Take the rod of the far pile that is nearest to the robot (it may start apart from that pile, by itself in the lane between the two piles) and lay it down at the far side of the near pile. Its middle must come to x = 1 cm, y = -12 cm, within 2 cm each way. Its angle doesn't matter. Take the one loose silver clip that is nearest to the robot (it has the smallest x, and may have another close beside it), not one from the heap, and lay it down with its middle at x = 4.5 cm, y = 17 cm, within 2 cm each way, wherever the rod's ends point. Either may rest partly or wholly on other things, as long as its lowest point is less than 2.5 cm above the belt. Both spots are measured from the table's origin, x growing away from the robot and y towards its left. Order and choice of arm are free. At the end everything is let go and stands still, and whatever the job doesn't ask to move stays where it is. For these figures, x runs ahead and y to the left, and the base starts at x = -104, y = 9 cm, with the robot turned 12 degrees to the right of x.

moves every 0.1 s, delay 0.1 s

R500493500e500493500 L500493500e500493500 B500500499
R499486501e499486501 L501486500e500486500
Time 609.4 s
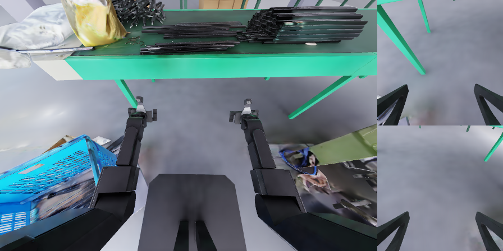C560 R573632348511551585599486496099e576610229 L431631350490552585599514503099e426610232

R499479501e499479501 L501479500e500479500
R499473501e500474501 L501474500e500473500
R499469501e500469501 L500469500e499469500
R499465501e499465501 L501465500e499465500
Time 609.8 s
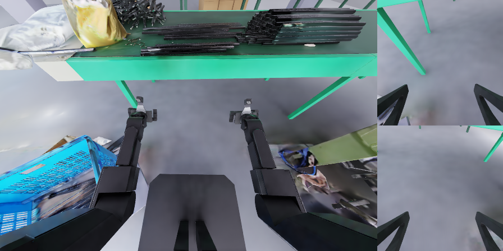C560 R573632348511551585599486496099e576610229 L431631350490552585599514503099e426610232

R500461501e499462500 L501461500e500461500
R500459501e499458500 L501457501e501458500
R501459501e499454500 L501456501e501454500
R502459501e499450500 L500456502e501450500
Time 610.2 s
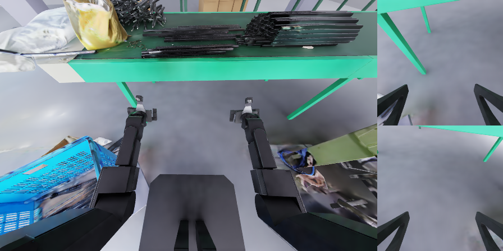C560 R573629347511552585599486495099e576610229 L431629350490554584599513504099e426610232

R502458501e498446500 L500455502e501446499
R501458502e497442499 L500455502e502442499
R501458502e496439500 L501453503e504438499
R501457503e495435499 L501453504e505435499
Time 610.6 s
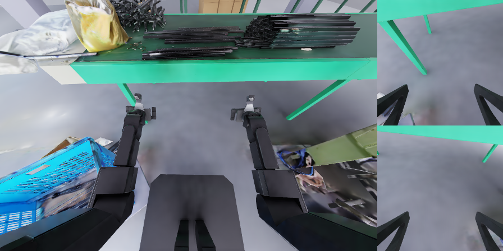C560 R573626347511552584599486495099e577610229 L431626349489554584599514504099e425610232

R502463503e494438499 L501460504e507438499
R501469504e492442499 L500468503e507442498
R501468504e492438499 L500467501e508438497
R502471503e492441499 L500471501e508441497
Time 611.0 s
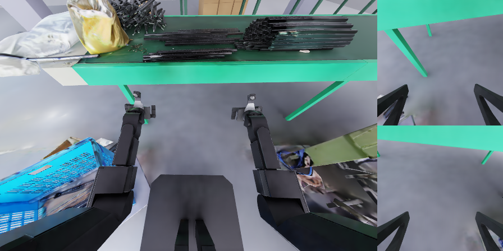C560 R573624347511552585599486495099e577610229 L431623350490553584599514504099e424610233

R501467503e492437499 L500467501e508437497
R501470503e492440499 L500470501e508440497
R501466503e492436499 L500466501e508436496
R501469503e492439499 L500469501e508439497
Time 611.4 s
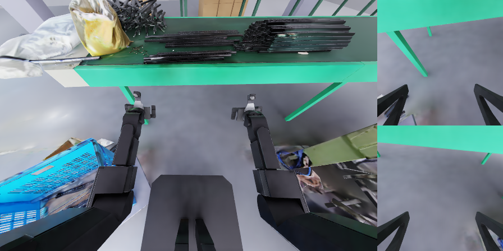C560 R573624347511552585599486495099e577610229 L431623350490553584599514504099e424610233

R501472504e492442499 L500471502e508442497
R502468504e492438499 L500468501e508438497
R502472503e492441499 L500471501e508441497
R502467503e492437499 L500467501e508437497
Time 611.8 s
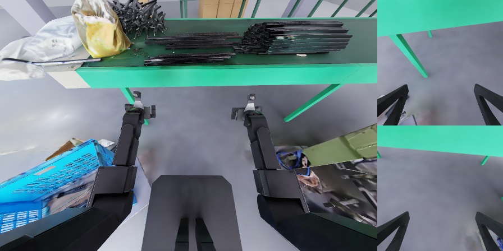C560 R573624347511552585599486495099e578610229 L431623350490553584599514504099e424610233

R502470503e492440499 L500470501e508440497
R501466503e492436499 L500466501e508436497
R502469503e492439499 L500469501e508439497
R501472504e492442499 L500472502e508442497
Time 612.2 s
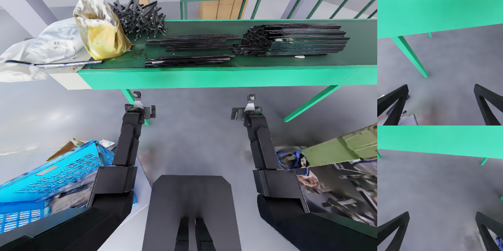C560 R573624347511552585599486495099e578610229 L431623350489553584599514504099e424610233

R502468504e491438499 L500468501e508438497
R502471503e491441499 L500472501e508441497
R502466503e492437499 L500468501e508437497
R502470503e492440499 L500471501e508440497
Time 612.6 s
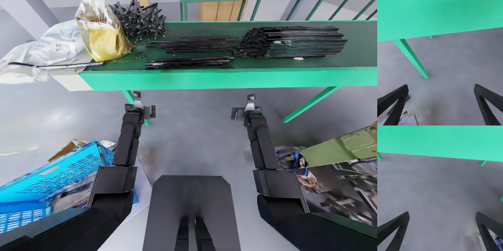C560 R572624347511552585599486495099e578610229 L431623350490553584599514504099e424610233

R502466504e491436499 L500466501e508436497
R502469503e491439499 L500469501e508439497
R502472504e492442499 L500472502e508442496
R502468504e491438499 L500468501e508438497
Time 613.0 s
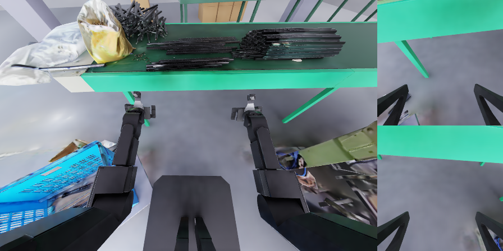C560 R572624347511552585599486495099e578610229 L431623350490553584599514504099e424610233

R502471503e491441499 L500472501e508441497
R502466503e492437499 L500468501e508437497
R502469503e491440499 L500471501e508440497
R502466504e491436499 L500466501e508436497
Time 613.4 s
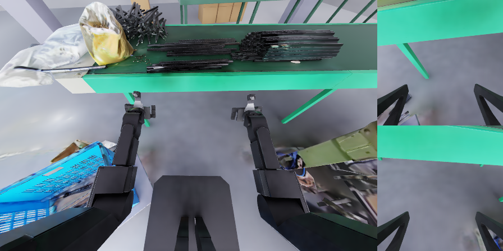C560 R572624347511552585599486495099e578610229 L431623350490553584599514504099e424610233

R502469504e491439499 L500470501e508439497
R502472504e491442499 L500472502e508442497
R502467504e492438499 L500468501e508438497
R502471503e492441499 L500472501e508441497
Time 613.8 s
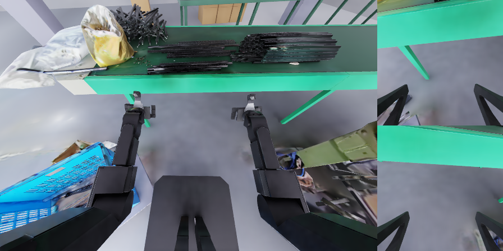C560 R572624347511552585599486495099e578610229 L431623350490552584599514504099e424610233

R502466503e491437499 L500468501e508437497
R502469503e492440499 L500471501e508440497
R502465504e491436499 L500467501e508436497
R502468503e491439499 L500470501e508439497
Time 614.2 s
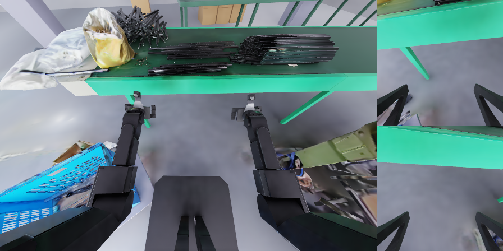C560 R572624347511552585599486495099e578610229 L431623350490553584599514504099e424610233

R502471504e491442499 L500472501e508442497
R502467504e492438499 L500468501e508438497
R502471503e492441499 L500472501e508441497
R502466503e492437499 L500468501e508437497
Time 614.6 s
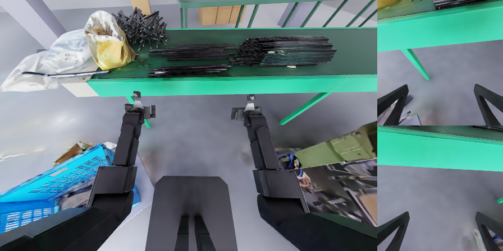C560 R572624347511552585599486495099e578610229 L431623350490553584599514504099e424610233

R502470503e491440499 L500471501e508440497
R502466504e491436499 L500467501e508436497
R502469503e491439499 L500470501e508439497
R502472504e491442499 L500472501e508442497
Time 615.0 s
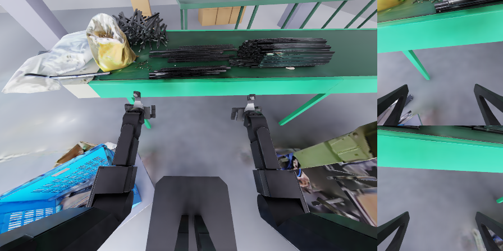C560 R572624347511552585599486495099e578610229 L431623350490553584599514504099e424610233

R502469504e491439499 L500469501e508439497
R502472503e491442499 L500473501e508442497
R502474503e492445499 L500476501e508445497
R502477503e492448499 L500479501e508448497
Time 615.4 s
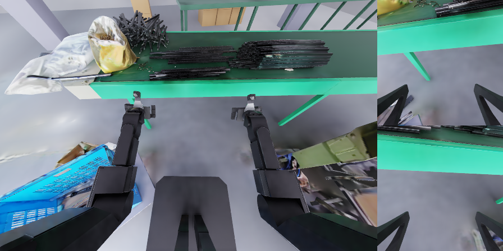C560 R572624347511551585599486495099e578610229 L431623350490552585599514504099e424610233

R501481502e492451499 L500482500e508451497
R501482502e492454499 L500486499e508454497
R500482501e492457499 L500486499e507457497
R500482501e493460499 L500485499e507460497
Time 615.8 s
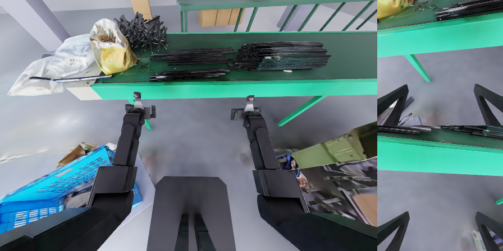C560 R573626347511551585599486496099e577610229 L431624350490552585599514503099e424610233

R499482501e493463499 L501484499e507463498
R499483501e493466499 L501484499e507466498
R498483501e493468499 L502485499e506469498
R498482500e494471499 L501485499e505471498
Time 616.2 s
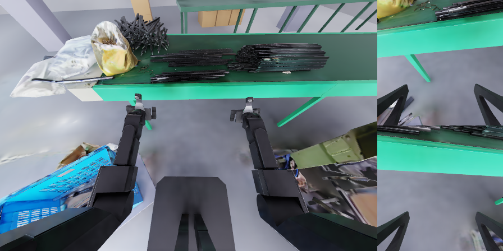C560 R573629348511551585599485496099e577610229 L431627351490552585599514503099e425610233

R499482500e496473499 L500485498e503474498
R500482500e498476499 L500484499e502476499
R501484500e499479500 L501483500e502479499
R500484500e499482500 L500483501e501482500
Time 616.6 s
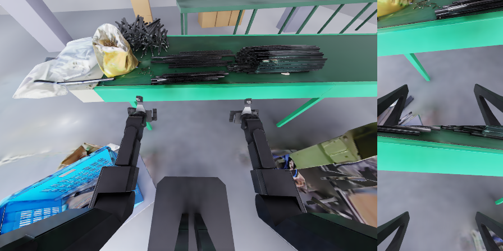C560 R573631348511552585599486496099e576610229 L431630350490553585599513503099e426610232

R500486500e499485500 L500485501e501485500
R500489500e499488500 L500488501e501488500
R500492500e499491500 L501491501
R500495500 L501494501
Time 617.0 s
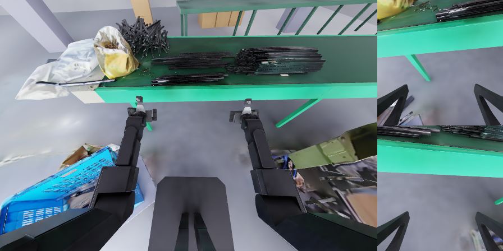C560 R573631348511552585599486496099e576610229 L431630350490553584599514503099e426610232

R499498500 L501497501
L500498501
L500498501
hold
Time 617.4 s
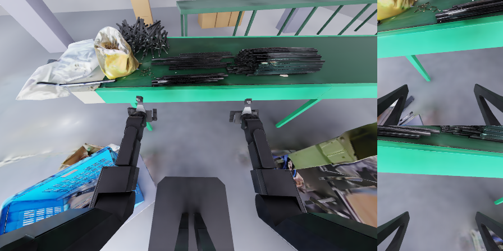C560 R573632348511552585599486496099e576610229 L431630350490553585599514503099e426610232

hold
hold
hold
R492495500496494497460 L499494496496500500460
R484490500492487493460 L498489492493500499460
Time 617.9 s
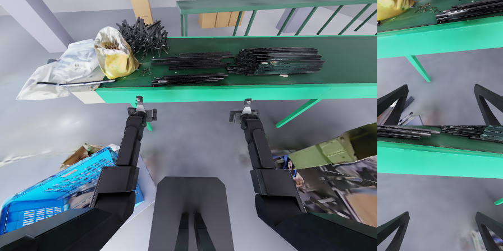C560 R572632347510553584599486497093e576610230 L431631350490554583599513503093e426610232

R483480503493484491460 L497479492494501499462
R487473507495484490466 L496473492495501499483
R488474507495484491482 L494473492495501499500
R484477505494483491494 L492472493496501499500
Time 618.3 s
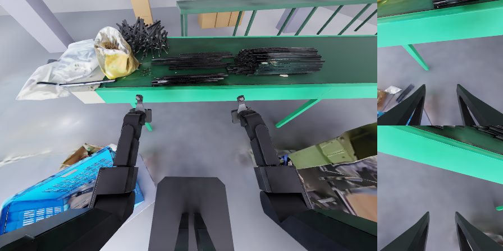C560 R563629347499564577595478520034e581608234 L432630345492566575599511501047e425610232

R485479504493484491500 L491472493496501500500
R485478504493484491500 L493472493495501500500
R485479505493484491500 L493471494495501500500
R485480505494484491500 L493470496496501500500
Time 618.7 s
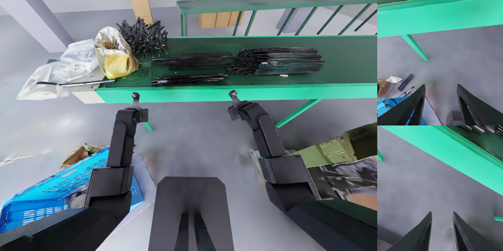C560 R555624347489574566585473545031e587604243 L430625339494576565600510499047e423609233

R486481504493484491500 L493471495496501500500
R486484503492484491500 L493472494496501499500
R487485504492485490500 L494473493496501499500
R488487504492485490500 L493473493496501500500
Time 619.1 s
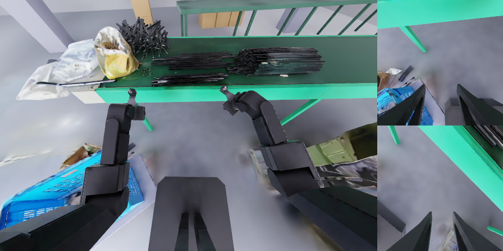C560 R546618347483583553569471567031e589599254 L429620335496583555600507497047e420608235

R487488504492485491500 L494474493495501500500
R487489504491486491500 L493474493495501500500e476487510
R485490503491485491500e506470536 L493474493496501500500e437465511
R483490503491485492500e507466538 L492476491495503502500
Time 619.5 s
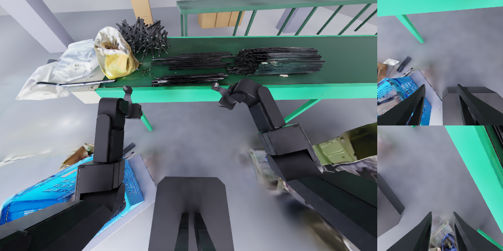C560 R538614347482591538549474583031e589591267 L428615331500589545600501498047e414604238

R486492502491484489500 L490478488493505506500
R492494504491486489500 L496480488493504502500e438438521
R486495504491486490500e501455539 L498483486493505502500
R483495503491485490500e500447542 L496485485494504502500
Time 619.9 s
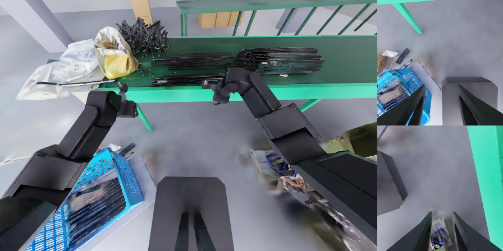C560 R529611347484596522526482595031e588580281 L425610326500594535600502496047e387584245

R496497504495491491500 L500489490496503501500e477465509
R504503505495494492500 L498494492497503501500e482471507
R498507500493493494500e493475517 L497497492496502501500
R493505501493492494500e490470521 L498500490495501500500
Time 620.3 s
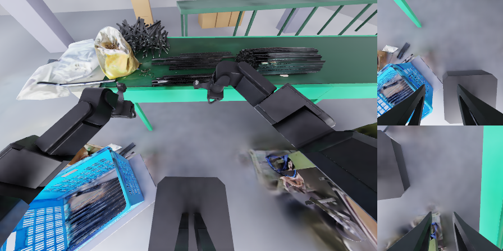C560 R523610347490599511509490599031e586567292 L425609323500596528600501494047e379573248

R495496505498494495500 L500498494497502500500e490480505
R496501503498496497500 L499499496497502500500e488476508
R500507500497496497500e495480511 L494497498498502502500
R499507501496496497500e494475513 L497500498497500500500
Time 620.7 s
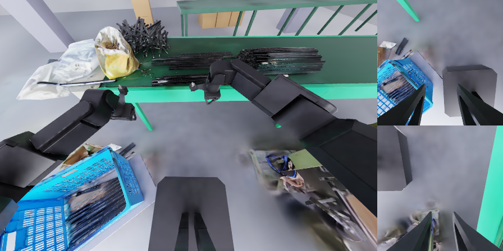C560 R520612347494600506500494600031e583560297 L425610321501597523600500492047e376568250

R504503504498495494500 L498503497496500500500e494483507
R502504504497496496500 L498504498496500500500e493480510
R498506501496496497500e489480511 L491501499497500503500
R499503501497498498500e493481509 L492500499
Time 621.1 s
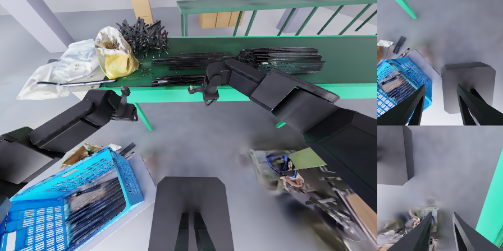C560 R519615347497600501492499600031e580555301 L426612320503598520600499491047e375565253

R507497505501500496500 L494500498e496490501
R504497503 L495498499e496490501
R503498501 L494497499
R503499501 L494497499
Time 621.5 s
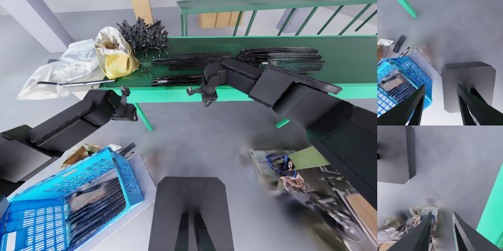C560 R519616347500600500491500600031e578551303 L426612320502598519600499491047e375563253

R503498501 L494498499
R503498500 L495498499
R503498501 L498498500
R502499501
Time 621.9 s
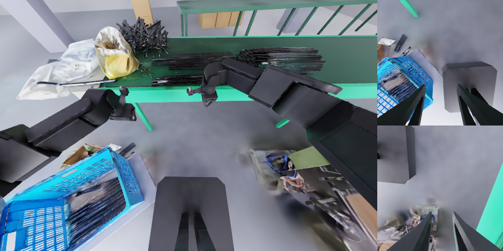C560 R519616347500600500491500600031e578551303 L425612320501598518600500492047e374562253

R501499500
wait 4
R501498501
hold
R501498501
hold
B505500500
B510500500
B515500500
B519500500
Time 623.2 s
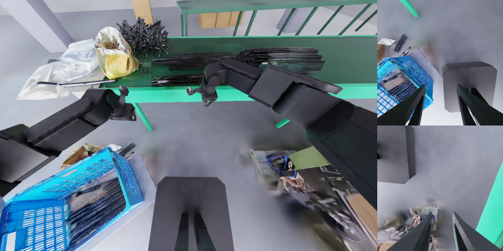C560 R519615347500600500491500600031e578551303 L425612320501598518600500492047e374562253

B520500500
B520500500
B520501500
B520501500
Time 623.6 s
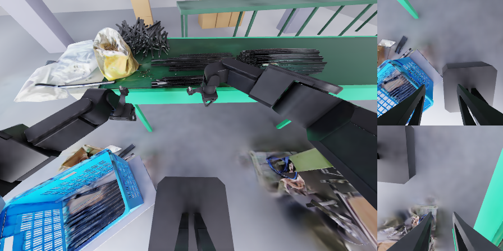C560 R519615347500600500491500600031e578551303 L425612320501598518600500492047e374562253

B520501500
B520501500
B520501500
B520501500
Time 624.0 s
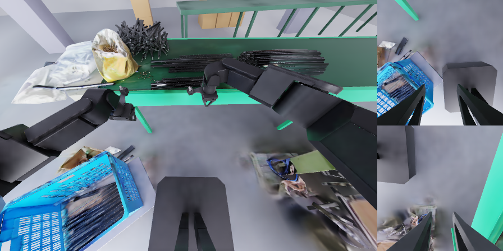C560 R519615347500600500491500600031e578551303 L425612320501598518600500492047e374562253

B520501500
B520501500
B520502500
B520502500
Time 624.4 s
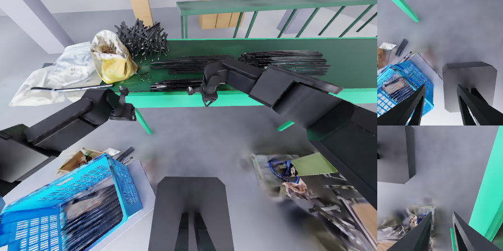C560 R519615347500600500491500600031e578551303 L425612320501598518600500492047e374562253

B520502500
B521502500
B521501500
B521501500
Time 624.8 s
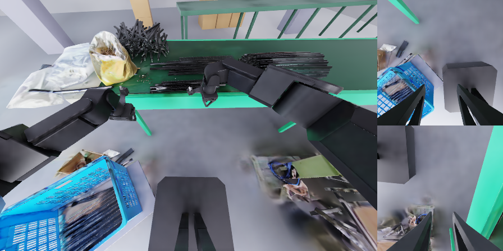C560 R519615347500600500491500600031e578551303 L425612320501598518600500492047e374562253

B520501500
B520501500
B520501500
B520502500
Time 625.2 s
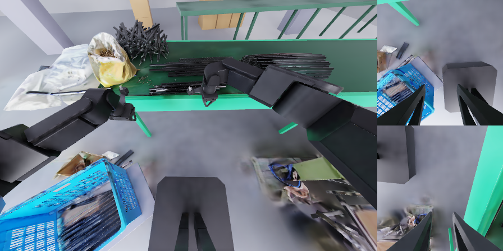C560 R519615347500600500491500600031e578551303 L425612320501598518600500492047e374562253

B520502500
B520502500
B520502500
B520501500
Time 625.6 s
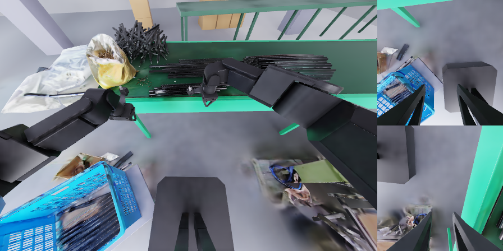C560 R519615347500600500491500600031e578551303 L425612320501598518600500492047e374562253

B520501500
B520501500
B520501500
B520501500
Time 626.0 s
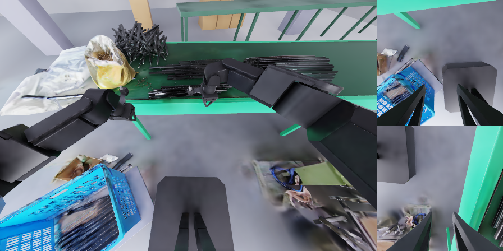C560 R519615347500600500491500600031e578551303 L425612320501598518600500492047e374562253

B521502500
B521502500
B521502500
B520502500
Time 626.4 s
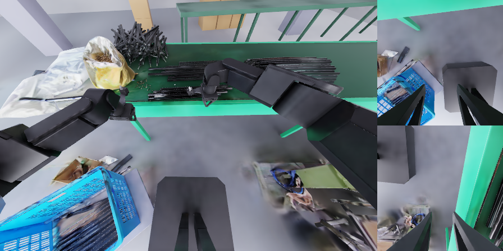C560 R519615347500600500491500600031e578551303 L425612320501598518600500492047e374562253

B520501500
B520501500
B520501500
B520501500
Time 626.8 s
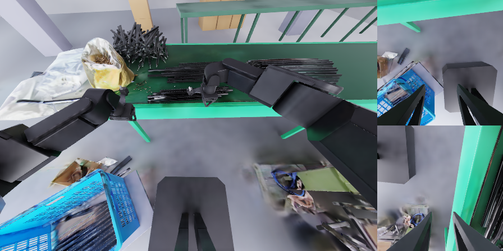C560 R519615347500600500491500600031e578551303 L425612320501598518600500492047e374562253

B520501500
B520502500
B520502500
B520502500
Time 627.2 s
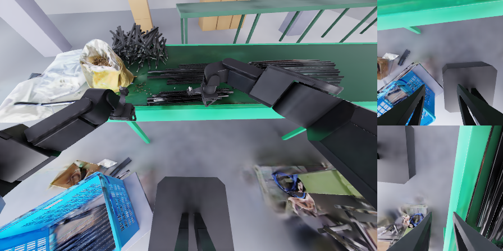C560 R519615347500600500491500600031e578551303 L425612320501598518600500492047e374562253

B520502500
B520501500
B521501500
B521501500
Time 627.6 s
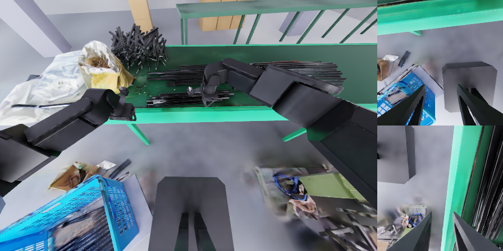C560 R519615347500600500491500600031e578551303 L425612320501598518600500492047e374562253

B521501500
B520501500
B520502500
B520502500
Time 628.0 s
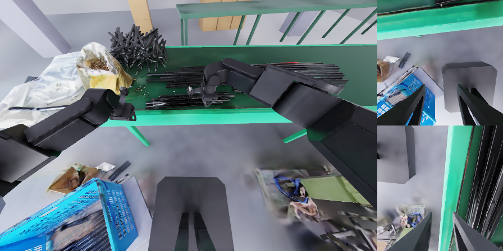C560 R519615347500600500491500600031e578551303 L425612320501598518600500492047e374562253

B520502500
B520502500
B520501500
B520501500
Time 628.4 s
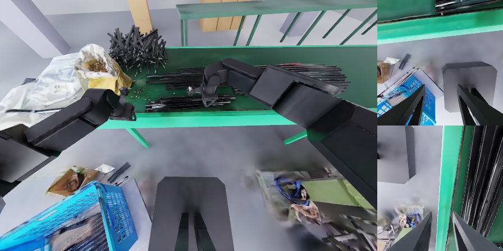C560 R519615347500600500491500600031e578551303 L425612320501598518600500492047e374562253

B520501500
B520501500
B520502500
B520502500
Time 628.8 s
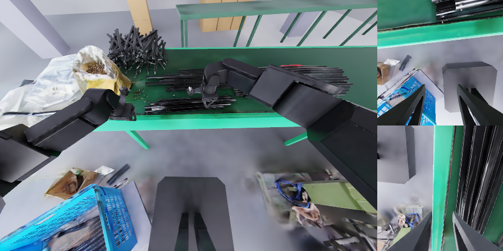C560 R519615347500600500491500600031e578551303 L425612320501598518600500492047e374562253

B520502500
B521502500
B521501500
B521501500
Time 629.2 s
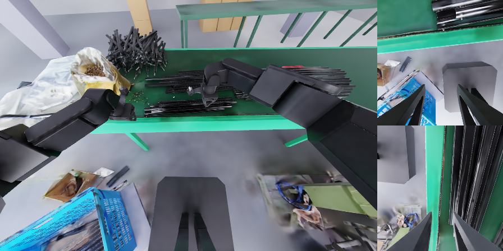C560 R519615347500600500491500600031e578551303 L425612320501598518600500492047e374562253

B520501500
B520501500
B520501500
B520502500
